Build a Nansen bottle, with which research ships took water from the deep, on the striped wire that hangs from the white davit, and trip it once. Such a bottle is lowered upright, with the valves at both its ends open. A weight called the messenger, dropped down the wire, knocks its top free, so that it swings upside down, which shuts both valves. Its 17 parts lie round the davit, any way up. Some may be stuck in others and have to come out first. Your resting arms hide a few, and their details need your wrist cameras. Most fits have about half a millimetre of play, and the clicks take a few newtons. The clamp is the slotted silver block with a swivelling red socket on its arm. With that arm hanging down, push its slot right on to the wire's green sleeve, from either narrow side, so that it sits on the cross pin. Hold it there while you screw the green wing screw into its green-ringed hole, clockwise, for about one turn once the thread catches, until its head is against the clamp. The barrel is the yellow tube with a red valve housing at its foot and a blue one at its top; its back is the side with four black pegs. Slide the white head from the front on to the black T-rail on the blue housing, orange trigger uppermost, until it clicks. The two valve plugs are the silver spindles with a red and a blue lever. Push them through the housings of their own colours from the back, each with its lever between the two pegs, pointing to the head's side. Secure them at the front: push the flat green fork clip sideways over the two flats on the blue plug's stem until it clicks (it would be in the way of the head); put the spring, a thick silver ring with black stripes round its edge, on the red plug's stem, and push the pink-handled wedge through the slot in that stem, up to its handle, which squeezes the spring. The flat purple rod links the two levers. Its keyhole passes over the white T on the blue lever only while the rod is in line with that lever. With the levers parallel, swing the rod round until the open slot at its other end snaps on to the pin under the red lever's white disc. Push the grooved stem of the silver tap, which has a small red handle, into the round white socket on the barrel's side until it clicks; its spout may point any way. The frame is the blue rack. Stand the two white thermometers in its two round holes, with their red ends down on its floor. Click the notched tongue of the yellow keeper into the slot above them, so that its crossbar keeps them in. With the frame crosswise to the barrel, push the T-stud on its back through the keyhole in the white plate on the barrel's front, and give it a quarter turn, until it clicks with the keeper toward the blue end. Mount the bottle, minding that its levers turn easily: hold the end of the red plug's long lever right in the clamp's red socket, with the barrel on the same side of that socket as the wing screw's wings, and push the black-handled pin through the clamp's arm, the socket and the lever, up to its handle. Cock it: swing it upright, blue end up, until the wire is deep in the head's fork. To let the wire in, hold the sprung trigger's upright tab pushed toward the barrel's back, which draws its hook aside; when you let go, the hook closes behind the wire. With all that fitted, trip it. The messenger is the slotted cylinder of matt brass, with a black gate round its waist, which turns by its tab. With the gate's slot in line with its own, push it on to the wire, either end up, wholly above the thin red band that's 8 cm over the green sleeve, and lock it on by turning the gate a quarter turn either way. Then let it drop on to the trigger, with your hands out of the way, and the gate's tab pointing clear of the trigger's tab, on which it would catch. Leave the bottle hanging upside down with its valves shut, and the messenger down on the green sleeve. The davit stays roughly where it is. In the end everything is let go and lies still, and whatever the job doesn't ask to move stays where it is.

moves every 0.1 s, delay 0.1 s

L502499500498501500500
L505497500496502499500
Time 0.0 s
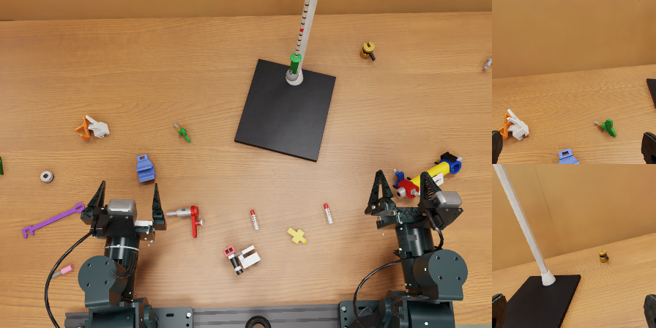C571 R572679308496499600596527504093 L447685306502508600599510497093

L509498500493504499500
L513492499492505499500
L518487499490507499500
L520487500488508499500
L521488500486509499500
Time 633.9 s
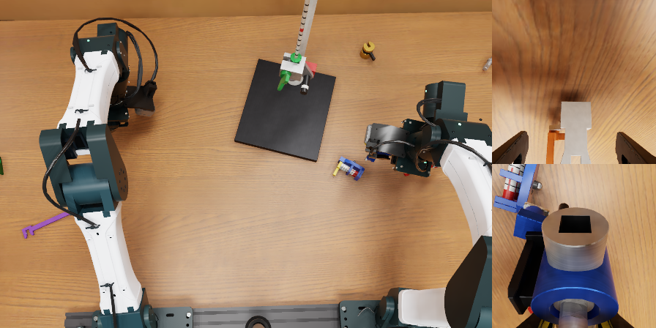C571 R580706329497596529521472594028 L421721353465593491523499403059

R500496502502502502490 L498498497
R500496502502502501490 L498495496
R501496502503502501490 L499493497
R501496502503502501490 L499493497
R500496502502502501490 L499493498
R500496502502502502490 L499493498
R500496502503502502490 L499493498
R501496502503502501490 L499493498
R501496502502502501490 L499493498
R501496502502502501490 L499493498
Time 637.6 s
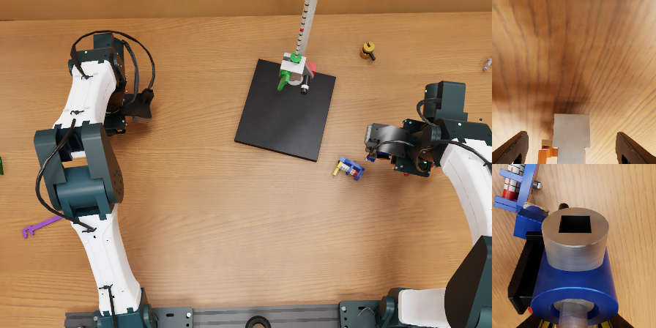C571 R580706329497596529521472594028 L418726352465593492523501403059

R501496502502502501490 L495515499499501501500
R501496502502502501490 L495514499
R501496502502502501490 L496513498
R500496502502502501490 L497510499
R500497502 L498510499
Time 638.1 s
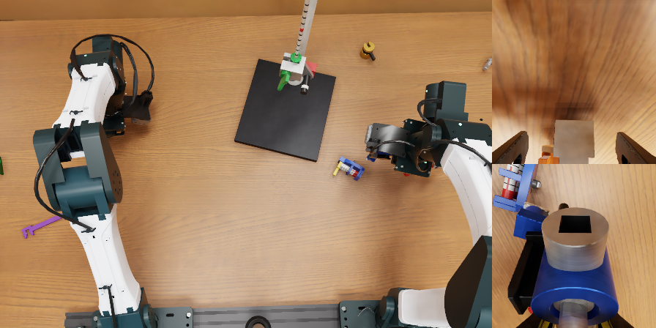C571 R581706329498596529522472594028 L417727352464593493522501402059

R500497502 L498510499
R500497502 L498509499
R500497502 L498509499
R499497502 L498509499
R499497501 L498509499
R499497501 L499509499
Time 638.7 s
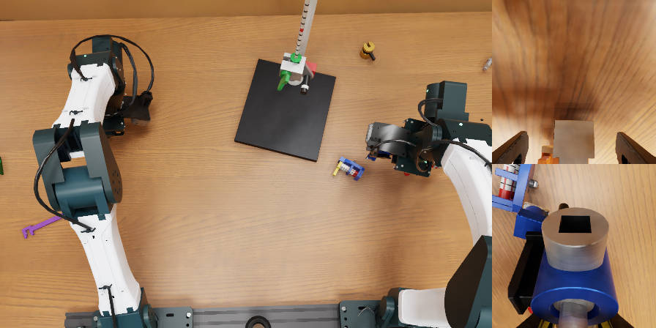C571 R581706329498596529523472593028 L417727352464593493522501402059

R499497501 L499509499
R499497501 L500509499
R499497501 L500509499
R499497501 L500509498
R499497501 L500509499
R499497501 L500509499
R499497501 L500509498
R499497501 L500509499
R499498500 L500509499
L500509498
L500509498
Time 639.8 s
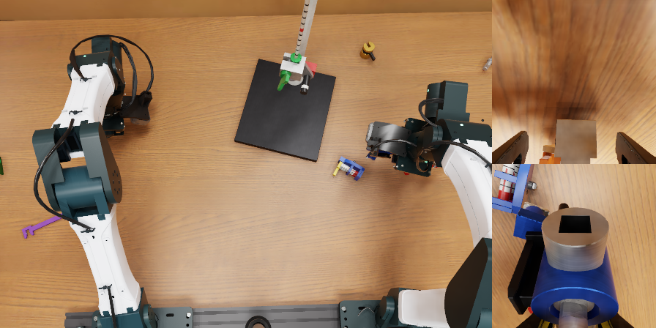C571 R581705329497595531523471593028 L417727352464593494522502402059

L500509498
L500509499
L500509499
L500508499
L500508499
L500508499
L499511498
L499513497
L499511497
L500509497
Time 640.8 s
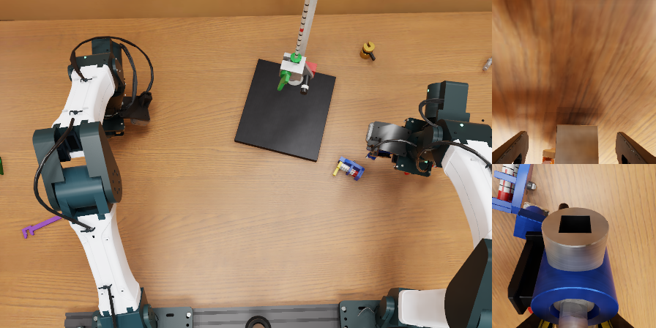C571 R581705329497595531523471593028 L416729352464593493522502402059

L500507498
L501507498
L500507498
L500507498
L500507498
L500507498
L501507498
L500506498
L500503499
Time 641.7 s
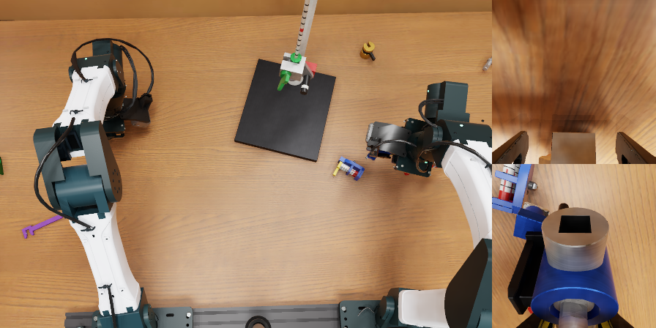C571 R581705329497595530523471593028 L416730351464593492522500402059

hold
hold
L500501500500500500460
L500502500500500500460
L500502500500500500462
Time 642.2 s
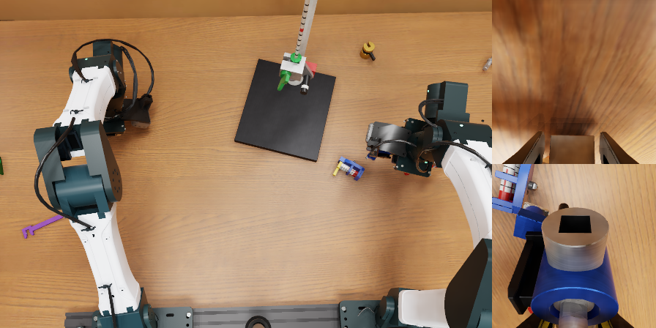C571 R581705329497595530523471593028 L416730351464593492522501402026

L500501499500500500475
L501501499500500500475
L501501499500500500475
L501501499
L501501499
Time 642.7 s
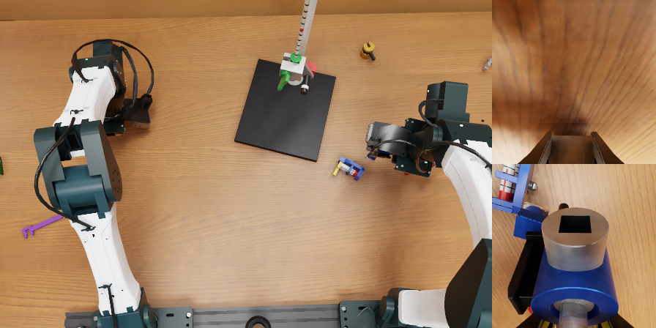C571 R581705329497595530523471593028 L416730351463593493522501402026

L501501499
L501501499
L502501499
L502501499
L502501499
L502501499
L501490503502500499490
L501479507504500499490
L503477507503500499490
L504474507504500499490
L513471510505501499490
L522469510505501498490
L533471505504502497490
L543475502504502497490
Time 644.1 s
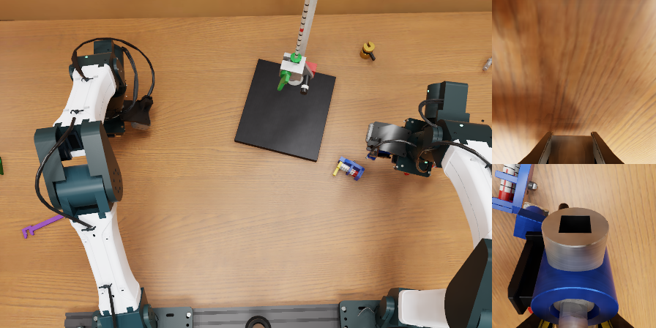C571 R581705329497595530523471593028 L419728349464592488521496402026

L535477502505501497490
L537480499505500497490
L541481498504500497490
L542481498504500498490
L548481497505501498490
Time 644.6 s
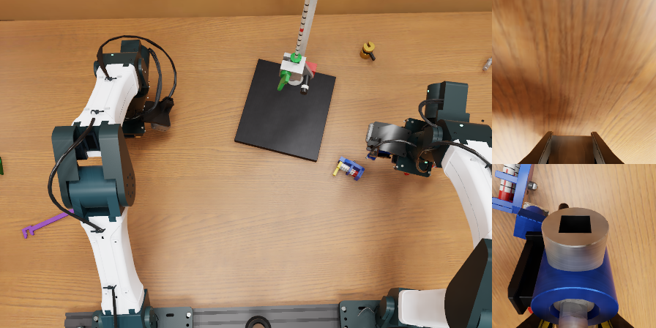C571 R581705329497595530523471593028 L432727348464593489517495402026

L549481494505501497490
L548481492505500497490
L548481490505500497490
L548482488505500497490
L547483487505500497490
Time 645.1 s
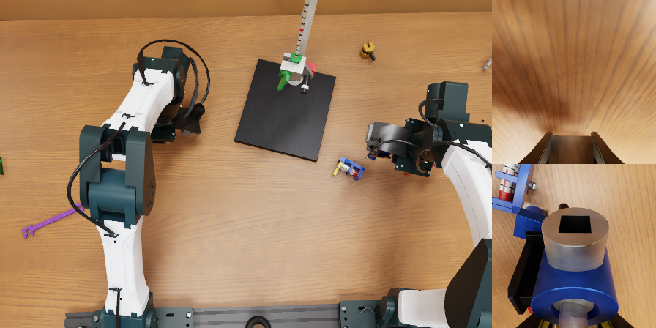C571 R581705329497595530523471593028 L449726344463593491512496401026

L547483485504500497490
L546483482504499497490
L545483481504499497490
L544483479504499497490
L544483477504500497490
